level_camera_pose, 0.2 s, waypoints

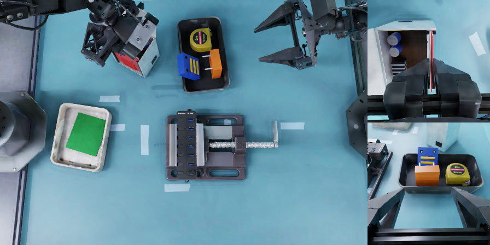R 162 683 335, -92 38 -10, -12 -1 99, 64. L -166 697 330, 12 99 -7, -51 0 -86, 3. Camera 806, -3 98 22, 100 3 0
R541671334408538490488499599064 L458674332512599493449500414003

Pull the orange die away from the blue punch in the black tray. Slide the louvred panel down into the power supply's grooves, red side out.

L458677332510599493448499415000
